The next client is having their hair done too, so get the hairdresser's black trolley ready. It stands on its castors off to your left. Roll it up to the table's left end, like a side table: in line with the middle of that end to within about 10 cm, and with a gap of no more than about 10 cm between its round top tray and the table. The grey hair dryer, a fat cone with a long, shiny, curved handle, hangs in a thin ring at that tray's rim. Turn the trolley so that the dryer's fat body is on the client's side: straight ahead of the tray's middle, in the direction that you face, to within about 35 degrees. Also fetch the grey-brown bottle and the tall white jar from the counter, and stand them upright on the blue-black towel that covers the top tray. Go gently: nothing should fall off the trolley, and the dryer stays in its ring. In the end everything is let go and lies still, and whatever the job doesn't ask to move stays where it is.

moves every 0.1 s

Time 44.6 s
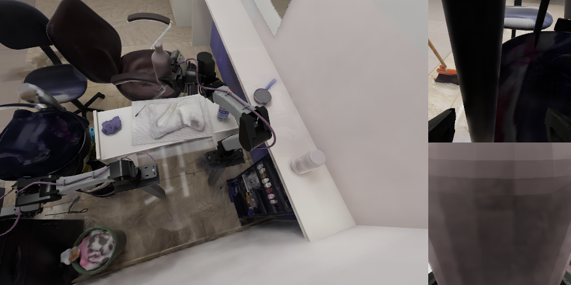C566 R462638386401508515515501599065 L289757295457523587589495545069

L514491458499488503500
L512485457498487506500
L513483459497487507500
L514481463496486507500
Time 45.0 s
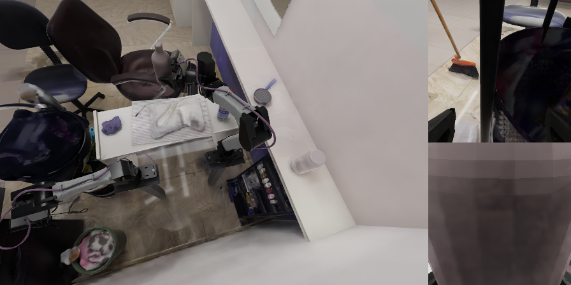C566 R462638386401508515515501599065 L297757282446522581582492557069

L516481465495485506500
L515466471494484504500
L511452475493484504500
L506434481492484503500
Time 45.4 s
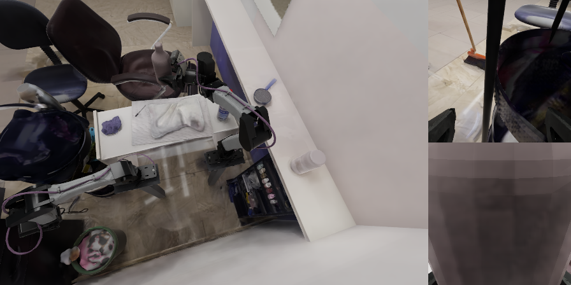C566 R462638386401508515515501599065 L306750275435526571572491569069

L502423485491483503500
L504421490491484502500
L507424494492484500500
L511430502493487499520
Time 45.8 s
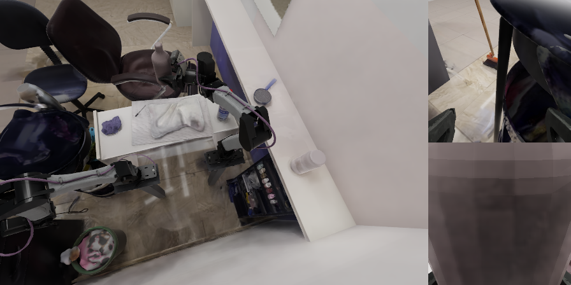C566 R462638386401508515515501599065 L309724273425530560562497579074

L516435510495489497520
L520442520496493496511
L524447530497497495500
L526454539498502495500
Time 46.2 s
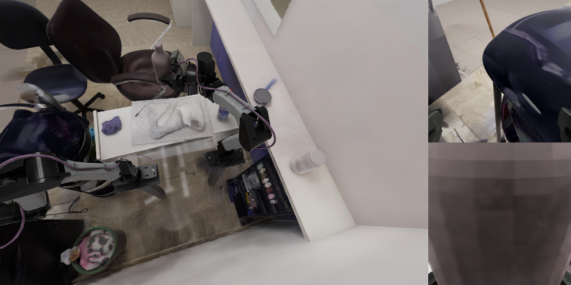C566 R462638386401508515515501599065 L315702278422533554557502582089

L529459543499504494500
L531462546499506494500
L533463547499507494500
L533463547499507494500
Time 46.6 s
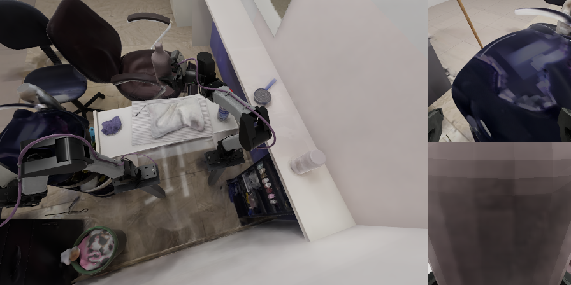C566 R462638386401508515515501599065 L323684292427534559563503577089

L534465547499507493500
L534466547499507493500
L534468546499507492500
L533466544499507493500
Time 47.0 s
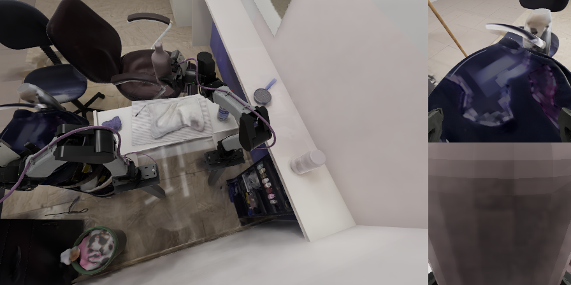C566 R462638386401508515515501599065 L333670308434536565571502571089

L531461543499506494500
L531459543499507495500
L533459543498508495500
L531467538498508494500
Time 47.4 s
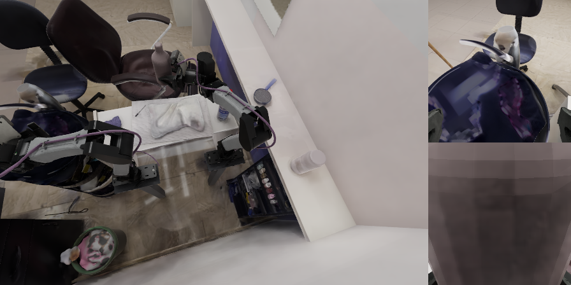C566 R462638386401508515515501599065 L343654323442538572578503562089

L530473534498508494500
L528480529498507494500
L528482527498508495500
L528482527499509497500
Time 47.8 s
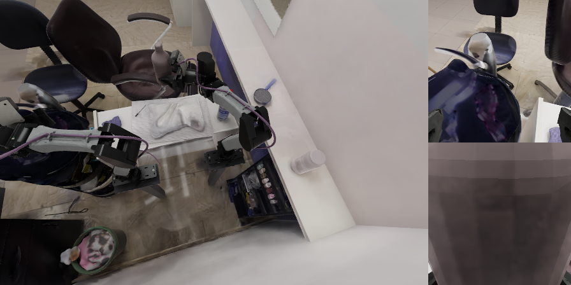C566 R462638386401508515515501599065 L352646333452541577585500553089

L529480527499510498500
L530480528499511499500
L530480528499511500500
L531481528499512500500
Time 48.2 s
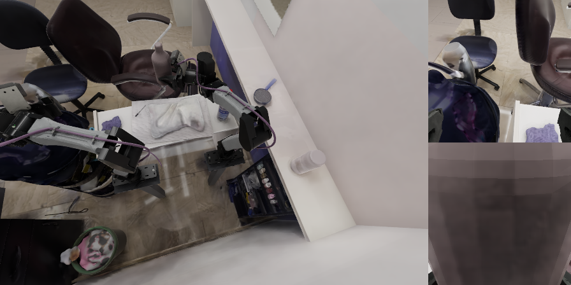C566 R462638386401508515515501599065 L361640342463542583591499541089

L532483527499513500500
L533484526499514500500
L534485526499515501500
L535486526499516501500
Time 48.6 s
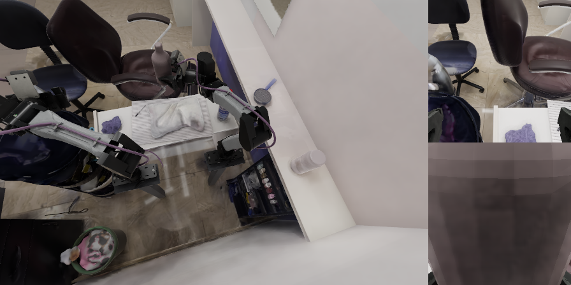C566 R462638386401508515515501599065 L371635351476543587596498527089

L536485526500517502500
L537486525500518502500
L538487525500519501500
L540488524500520501500
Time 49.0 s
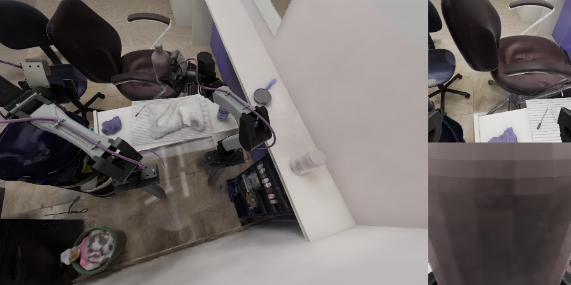C566 R462638386401508515515501599065 L383630359492543590600499510089

L541488523501521501500
L542489521501521501500
L543488519501521500500
L544489517501522500500
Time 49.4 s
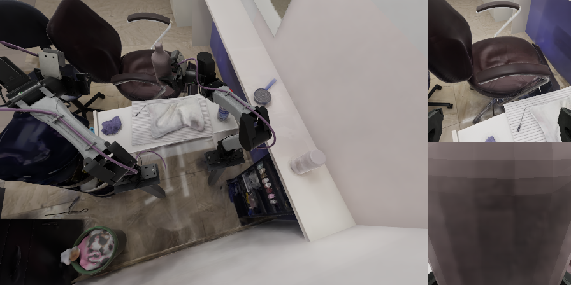C566 R462638386401508515515501599065 L395626366510543590599499489089

L545489515501522501500
L547490512501522501500
L548490510501522501500
L548490507501522500500
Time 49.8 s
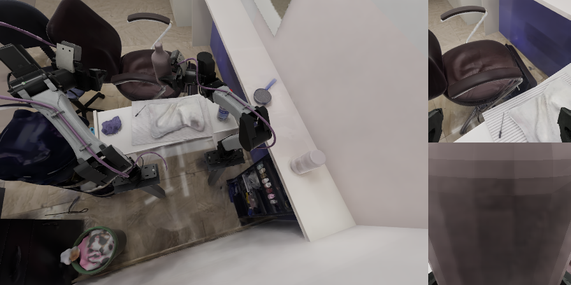C566 R462638386401508515515501599065 L410623369529543585595499468089

L547491506501523500500
L548493503501523500500
L549493502501523500500
L549493500501523500500
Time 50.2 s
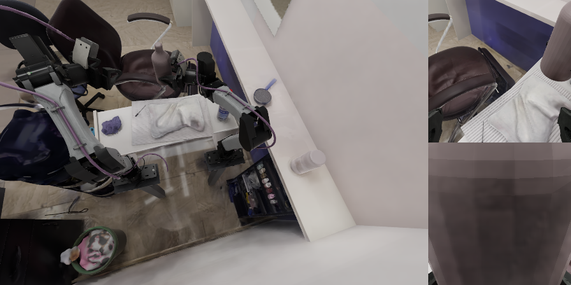C566 R462638386401508515515501599065 L424621371548544576585499448089

L546492500502521500500
L533495500502516499500
L529496500501514499500
L526495501501513499500
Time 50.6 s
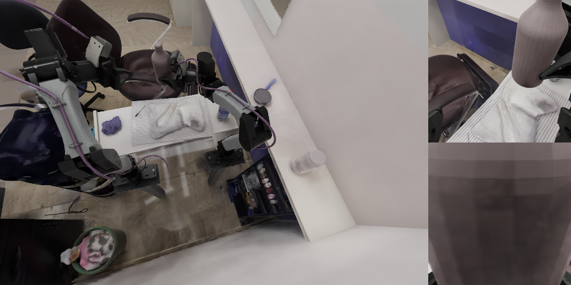C566 R462638386401508515515501599065 L435619371559543568576498435089

L527494501502513500500
L523495500502511500500
L517497500502508499500
L514497501502508499500
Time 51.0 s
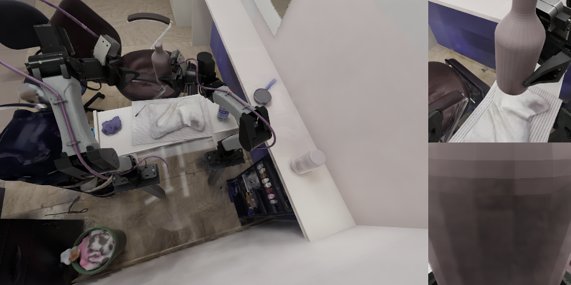C566 R462638386401508515515501599065 L440618371565543563570499429089

L513497502501507499500
L514497502501508499500
L514497501502508500500
L514497500502507500500
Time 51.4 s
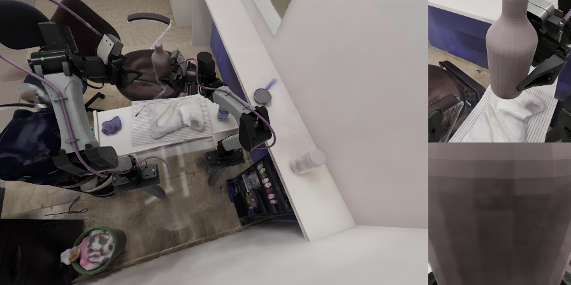C566 R462638386401508515515501599065 L443618371568544559567498425089

L514497500502507499500
L511497501502506499500
L507497502502504499500
L505497502502503499500
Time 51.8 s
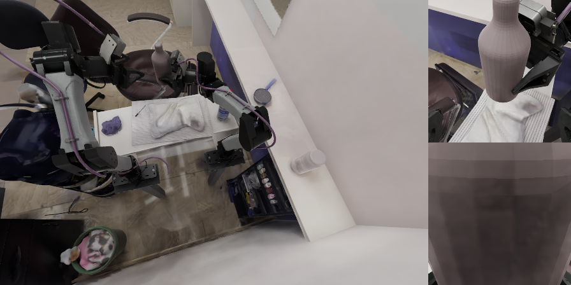C566 R462638386401508515515501599065 L445618371569543558565498424089

L505498501502503499500
L505497501502503499500
L505497501502503499500
L504498501502503500500
L503498502
L501499502
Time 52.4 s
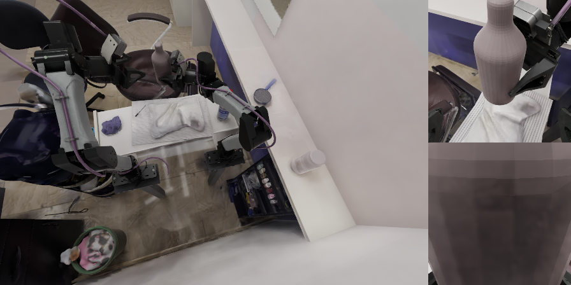C566 R462638386401508515515501599065 L446617371571543556563498422089

L500498501
hold
hold
hold
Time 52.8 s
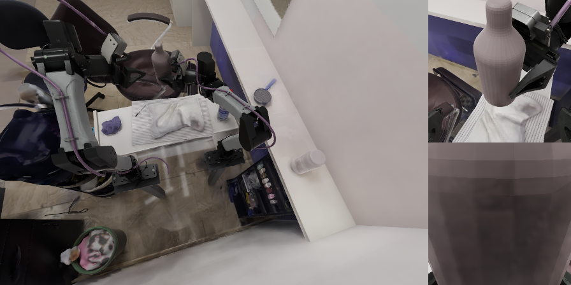C566 R462638386401508515515501599065 L447617371571542556562500422089

hold
hold
L507505507
L514509513
L522515520
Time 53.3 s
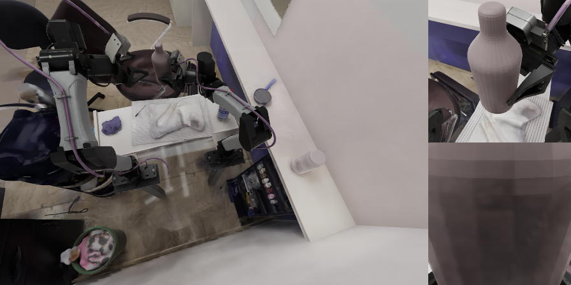C566 R462638386401508515515501599065 L450618373574541554559500419089

L522518524498496500500
L520515526499494501500
L517510526500493501500
L509506521501493501500
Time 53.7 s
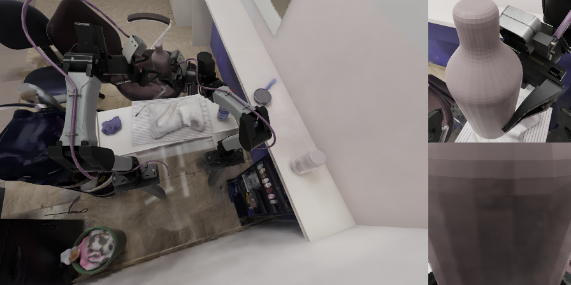C566 R462638386401508515515501599065 L459622378575541552557499418089

L507507521500493501500
L506510520499493501500
L507511519498494501500
L505511517498494501500
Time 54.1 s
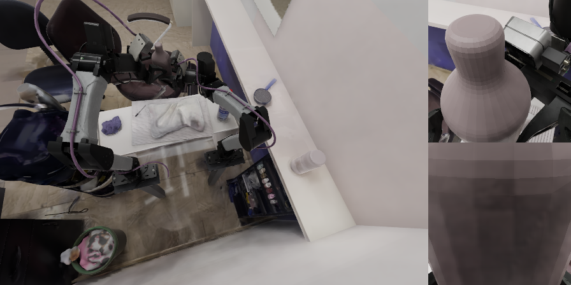C566 R462638386401508515515501599065 L463622382574541553558500419089

L502510515498494501500
L502509513498494501500
L502510512498495501500
L503510512498495501500
